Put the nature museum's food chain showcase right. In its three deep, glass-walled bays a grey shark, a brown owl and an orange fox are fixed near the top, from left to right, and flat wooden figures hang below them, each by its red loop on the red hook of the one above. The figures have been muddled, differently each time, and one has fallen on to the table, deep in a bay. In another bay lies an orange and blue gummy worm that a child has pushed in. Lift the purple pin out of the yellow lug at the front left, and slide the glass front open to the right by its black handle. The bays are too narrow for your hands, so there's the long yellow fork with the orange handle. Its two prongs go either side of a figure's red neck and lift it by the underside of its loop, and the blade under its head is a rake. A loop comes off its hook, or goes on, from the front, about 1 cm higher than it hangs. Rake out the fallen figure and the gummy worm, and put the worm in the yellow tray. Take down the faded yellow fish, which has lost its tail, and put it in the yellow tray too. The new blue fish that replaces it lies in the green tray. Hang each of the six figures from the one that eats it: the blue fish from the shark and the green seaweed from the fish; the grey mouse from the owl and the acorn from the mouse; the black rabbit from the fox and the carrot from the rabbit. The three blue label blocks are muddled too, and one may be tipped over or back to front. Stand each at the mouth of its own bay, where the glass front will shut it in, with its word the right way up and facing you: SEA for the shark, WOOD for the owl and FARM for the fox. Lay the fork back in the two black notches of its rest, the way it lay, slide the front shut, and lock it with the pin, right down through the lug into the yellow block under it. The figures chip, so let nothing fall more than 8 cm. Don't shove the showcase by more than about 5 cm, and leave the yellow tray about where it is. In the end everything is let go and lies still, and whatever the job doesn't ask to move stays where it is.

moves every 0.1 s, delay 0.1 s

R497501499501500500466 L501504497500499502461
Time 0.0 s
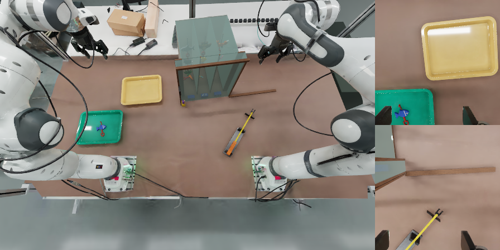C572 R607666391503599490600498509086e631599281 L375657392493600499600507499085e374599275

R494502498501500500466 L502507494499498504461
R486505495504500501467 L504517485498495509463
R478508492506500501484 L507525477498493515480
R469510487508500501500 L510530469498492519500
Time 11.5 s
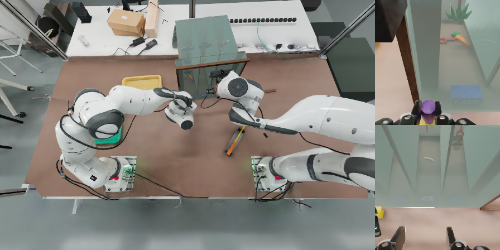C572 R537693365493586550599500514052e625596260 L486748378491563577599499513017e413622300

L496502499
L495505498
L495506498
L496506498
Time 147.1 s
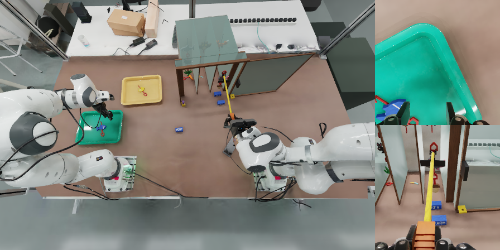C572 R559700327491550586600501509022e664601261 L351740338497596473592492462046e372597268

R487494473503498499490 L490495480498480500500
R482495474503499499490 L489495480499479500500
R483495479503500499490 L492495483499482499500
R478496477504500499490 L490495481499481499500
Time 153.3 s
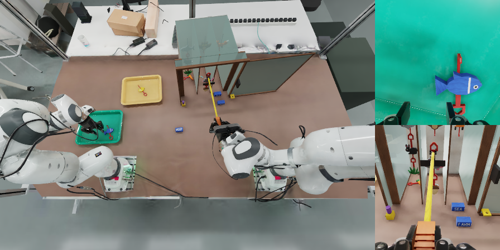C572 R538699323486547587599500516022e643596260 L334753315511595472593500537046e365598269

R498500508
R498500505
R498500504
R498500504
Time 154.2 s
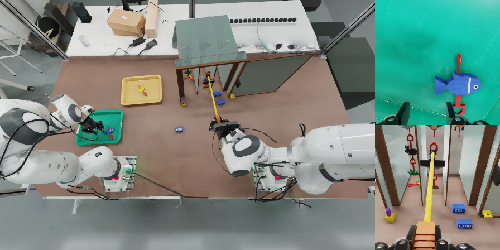C572 R538699325486548587599500516022e643596261 L334753315511595472593500537046e365598269

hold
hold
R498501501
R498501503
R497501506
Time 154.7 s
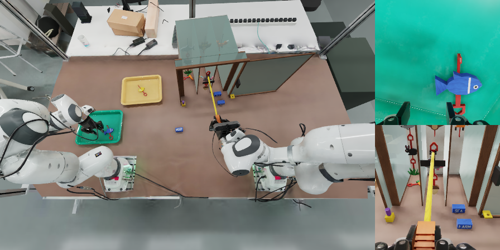C572 R538699325486548587599500516022e643596261 L334753315511595472593500537046e365598269

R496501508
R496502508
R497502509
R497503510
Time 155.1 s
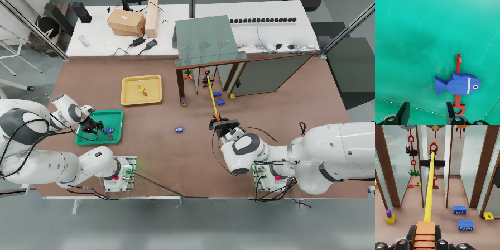C572 R537698327485547587599500516022e643596261 L334753315511595472593500537046e365598269

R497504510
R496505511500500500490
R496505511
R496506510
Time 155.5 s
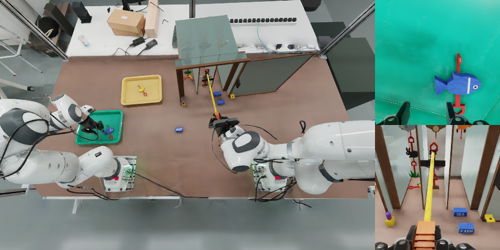C572 R537697329485547587599501517022e643596262 L334753315511595472593500537046e365598269

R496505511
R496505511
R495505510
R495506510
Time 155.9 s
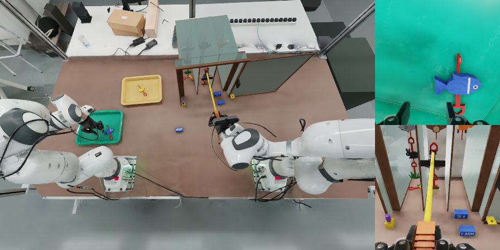C572 R537697332485547587599501517022e642596262 L334753315511595472593500537046e365598269

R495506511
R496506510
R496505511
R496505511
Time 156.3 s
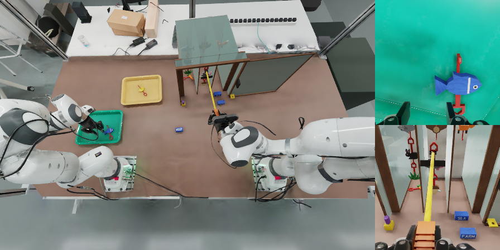C572 R536698334485547587599501517022e641596262 L334753315511595472593500537046e365598269

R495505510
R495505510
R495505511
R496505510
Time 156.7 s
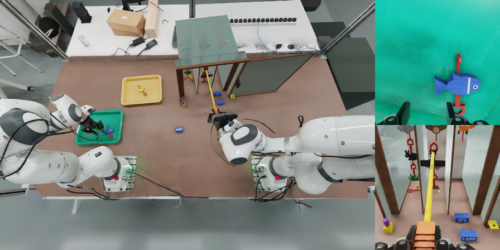C572 R536697337485547587599501517022e640596263 L334753315511595472593500537046e365598269

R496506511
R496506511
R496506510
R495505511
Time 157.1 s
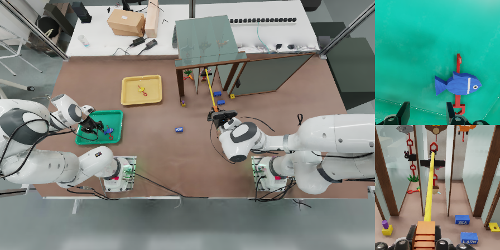C572 R535698340485547587599501517022e639596263 L334753315511595472593500537046e365598269

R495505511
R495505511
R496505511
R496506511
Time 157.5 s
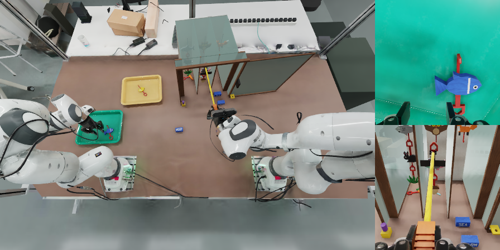C572 R535697342485547587599501517022e638596263 L334753315511595472593500537046e365598269

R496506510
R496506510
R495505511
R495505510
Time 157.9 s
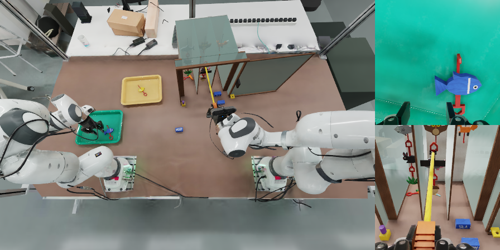C572 R535698345485547587599501517022e637596264 L334753315511595472593500537046e365598269

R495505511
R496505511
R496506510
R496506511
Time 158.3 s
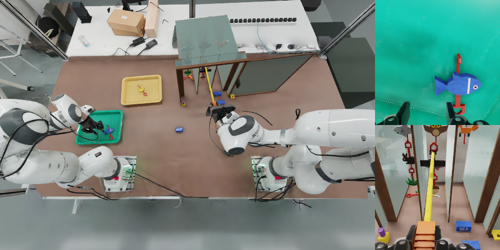C572 R534697347485547587599501517022e636596264 L334753315511595472593500537046e365598269

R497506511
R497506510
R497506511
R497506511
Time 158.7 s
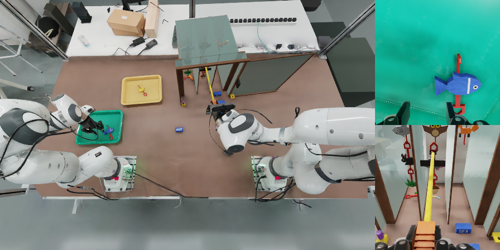C572 R534698350485547587599501517022e635596265 L334753315511595472593500537046e365598269

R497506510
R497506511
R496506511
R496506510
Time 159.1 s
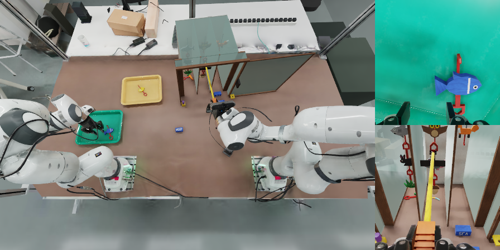C572 R535698352485547587599500517022e634596265 L334753315511595472593500537046e365598269

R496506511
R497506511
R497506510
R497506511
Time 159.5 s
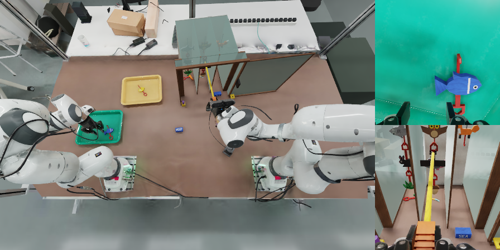C572 R535698355485547587599500517022e633596266 L334753315511595472593500537046e365598269

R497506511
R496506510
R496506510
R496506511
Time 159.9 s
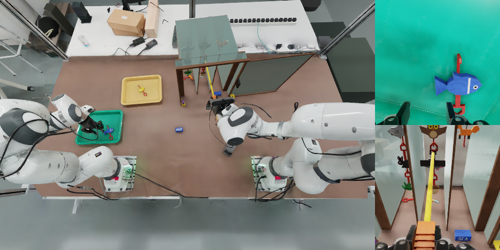C572 R535698357485547587599500517022e632596266 L334753315511595472593500537046e365598269

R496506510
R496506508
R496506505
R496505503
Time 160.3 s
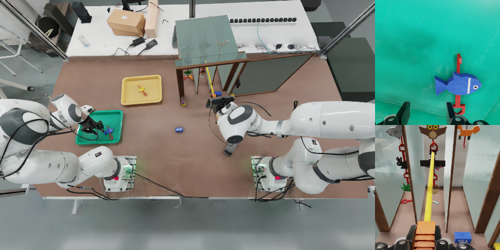C572 R535698359485547587599500517022e631596267 L334753315511595472593500537046e365598269

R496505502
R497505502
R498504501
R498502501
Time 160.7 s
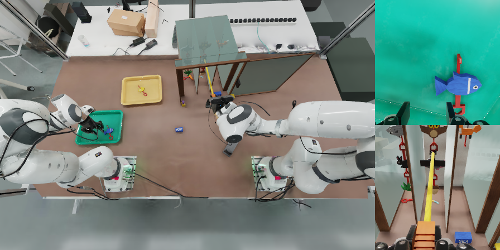C572 R534699360486548587599499517022e629596267 L334753315511595472593500537046e365598269

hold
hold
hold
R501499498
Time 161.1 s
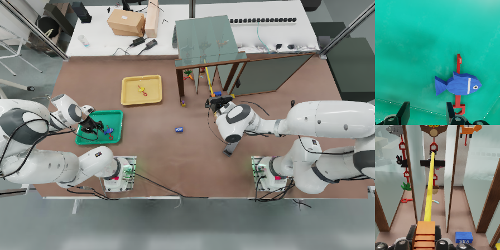C572 R534700361486548587599500516022e628597267 L334753315511595472593500537046e365598269

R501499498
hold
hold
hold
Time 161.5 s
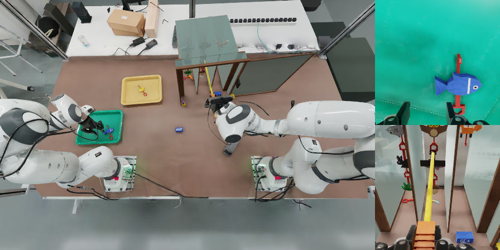C572 R534700360485547587599500516022e628597267 L334753315511595472593500537046e365598269

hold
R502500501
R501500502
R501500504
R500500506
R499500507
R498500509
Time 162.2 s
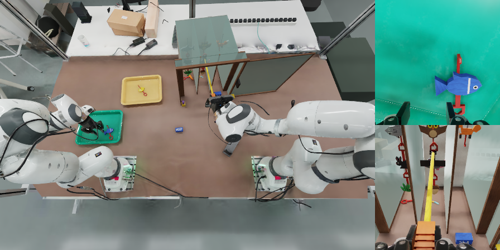C572 R534699361486547587599500516022e628597267 L334753315511595472593500537046e365598269

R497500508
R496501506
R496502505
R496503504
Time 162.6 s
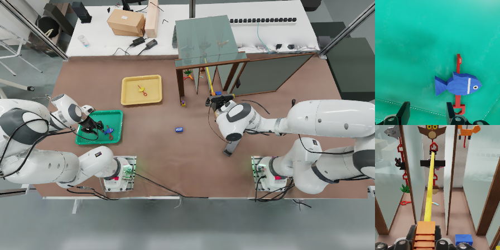C572 R534699362485547587599501516022e628597267 L334753315511595472593500537046e365598269

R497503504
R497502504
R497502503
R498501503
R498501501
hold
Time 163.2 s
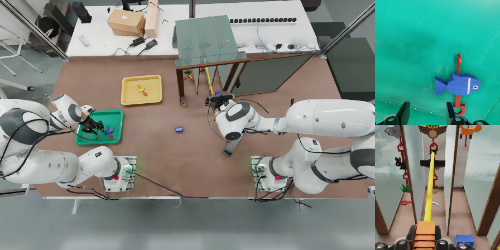C572 R534699363486547587599500516022e627597268 L334753315511595472593500537046e365598269

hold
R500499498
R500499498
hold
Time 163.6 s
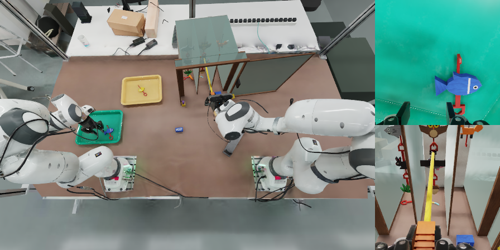C572 R533700364485548587599500516022e627597268 L334753315511595472593500537046e365598269

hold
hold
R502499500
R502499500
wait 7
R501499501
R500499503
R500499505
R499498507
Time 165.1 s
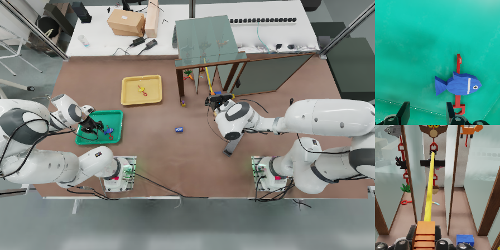C572 R533700364486548587599500516022e627597268 L334753315511595472593500537046e365598269

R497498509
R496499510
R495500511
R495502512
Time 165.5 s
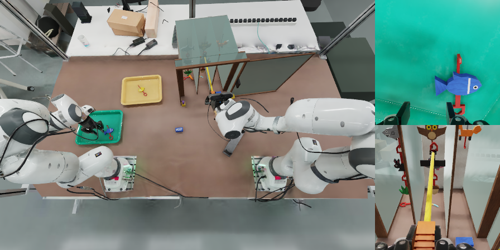C572 R534699366486547587599501516022e627597268 L334753315511595472593500537046e365598269

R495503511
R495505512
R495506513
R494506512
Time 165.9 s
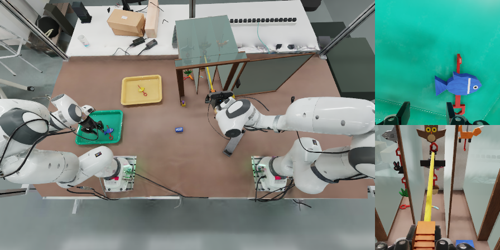C572 R534698367485547587599501516022e627597269 L334753315511595472593500537046e365598269

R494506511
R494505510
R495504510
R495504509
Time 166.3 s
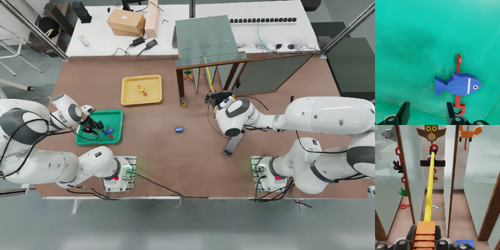C572 R534698368485547587599501516022e626597269 L334753315511595472593500537046e365598269

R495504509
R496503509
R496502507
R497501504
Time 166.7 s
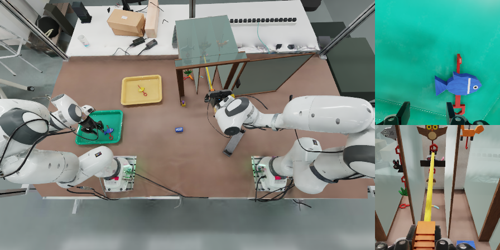C572 R533699370486547587599501516022e624597269 L334753315511595472593500537046e365598269

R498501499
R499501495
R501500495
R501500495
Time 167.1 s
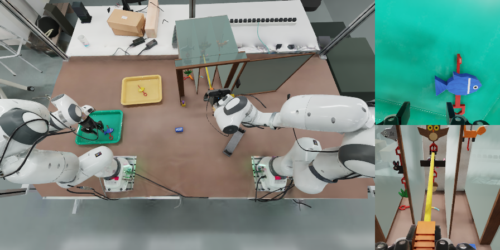C572 R532699371485547587599500516022e622598270 L334753315511595472593500537046e365598269

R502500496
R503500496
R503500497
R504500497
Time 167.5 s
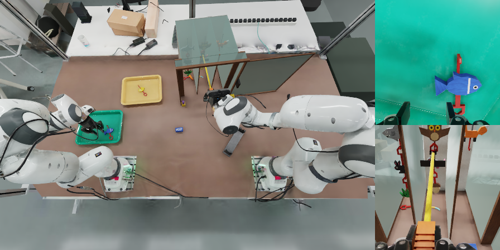C572 R531699371485547587599500517022e622598270 L334753315511595472593500537046e365598269

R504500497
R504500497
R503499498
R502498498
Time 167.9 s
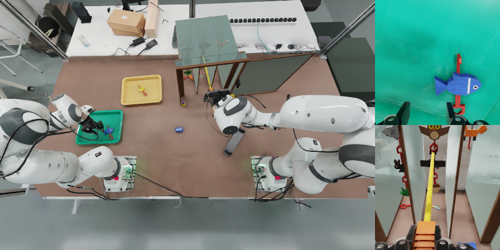C572 R532700370485547587599500517022e622598270 L334753315511595472593500537046e365598269

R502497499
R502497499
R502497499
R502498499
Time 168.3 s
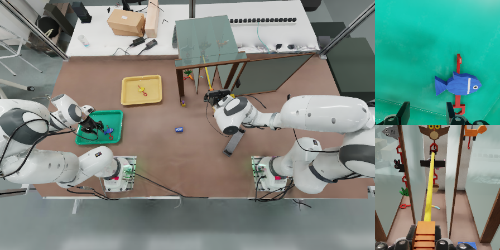C572 R532700370485547587599500517022e623598270 L334753315511595472593500537046e365598269

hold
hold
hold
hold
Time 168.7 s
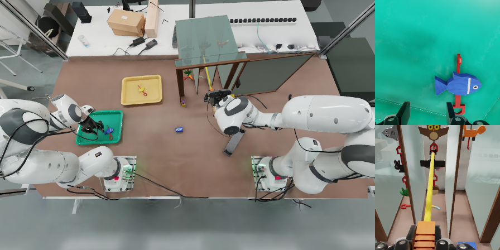C572 R532699370485548587599501517022e624597269 L334753315511595472593500537046e365598269

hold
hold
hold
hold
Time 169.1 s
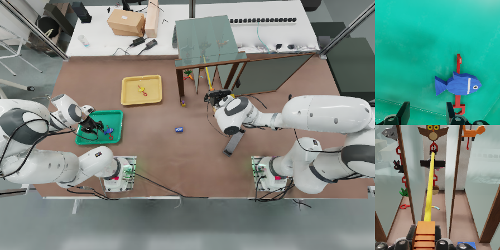C572 R532699370485547587599501517022e624597269 L334753315511595472593500537046e365598269

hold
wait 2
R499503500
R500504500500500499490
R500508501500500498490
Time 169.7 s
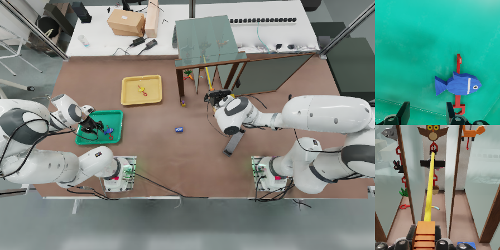C572 R533699370485547587599500516022e624597269 L334753315511595472593500537046e365598269

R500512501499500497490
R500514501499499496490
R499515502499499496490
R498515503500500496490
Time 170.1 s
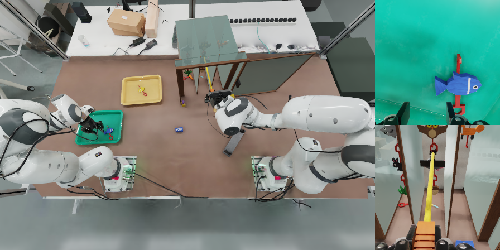C572 R533701369486548587599499517022e624597270 L334753315511595472593500537046e365598269

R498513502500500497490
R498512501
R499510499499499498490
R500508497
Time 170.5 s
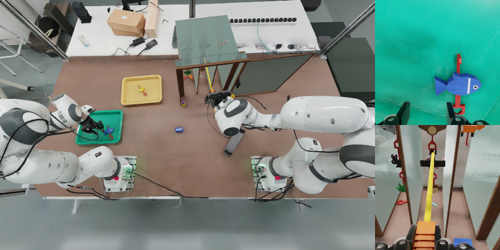C572 R534703369487548587599498517022e623598270 L334753315511595472593500537046e365598269

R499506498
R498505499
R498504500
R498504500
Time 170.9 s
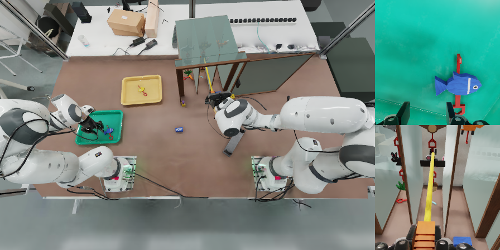C572 R534703368487549586599497517022e623598270 L334753315511595472593500537046e365598269

R498504500
R498504500
R498504500
R498503500
R499504499 L509500497497499499500
R499504497499499500490 L517500494495498498500
R500503494 L530500490493497497500
R500502493498499501490 L540501489491496496500
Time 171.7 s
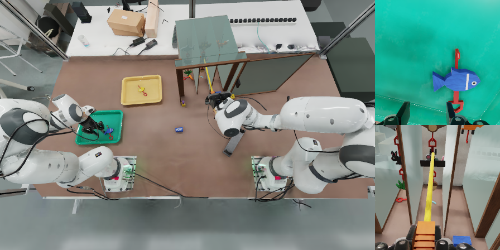C572 R534704368487549586598496517022e623598270 L336753313512594469593500537046e365598269

R501500492 L548502487490495495500
R501499493 L538502491493496496500
R502497490498499503490 L525503494496497498500
R504495487498499503490 L513504497499498499500
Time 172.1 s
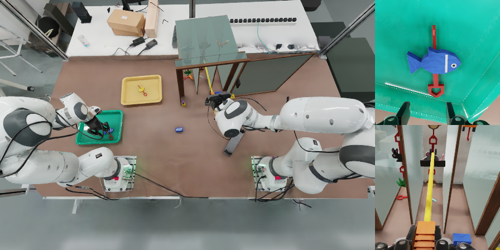C572 R535705367486550586598496518022e623598269 L346752310516590460592501539046e367598270

R505496479499500504490 L508504498
R507498470500500504490 L507504499
R508500463501502504490 L507504499
R509502458502503504490 L506504499
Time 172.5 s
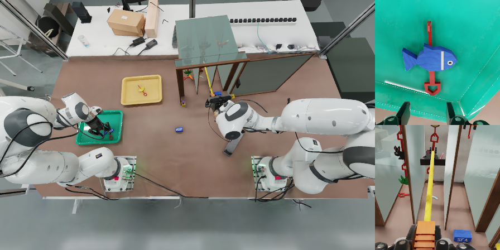C572 R535706363485550585598496519022e624597269 L348752310517590460592501540046e367598270

R510500457502503505490 L503503500
R511499457502503505490 L500503501
R512496458501503504490 L498502501
R513493457501503504490 L498502501
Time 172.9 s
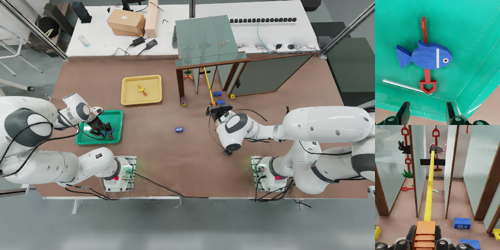C572 R536709349486548587598497518022e627597266 L350753309518590460591500541046e367598270

R513491454500502504490 L498501500
R513490451500502504490
R512490463500502504490
R510490462500502504490
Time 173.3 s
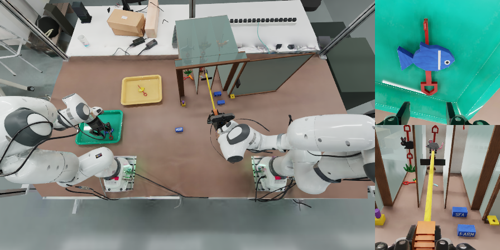C572 R537709338486548587598497517022e631596264 L349753309518590460591500541046e367598270

R509491460500502504490
R507492460500502504490
R495491460501501504490
R484491463501501504490
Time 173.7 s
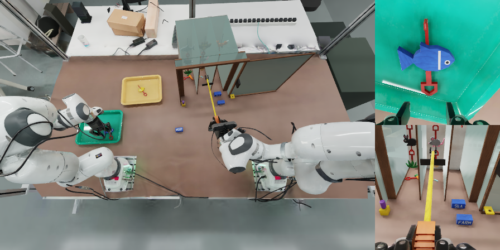C572 R538709326487548587598497517022e634596262 L349753309518590460591500541046e367598270

R475491465501502504490
R478492477500502504490
R471494479500502503490
R467497479500503502490
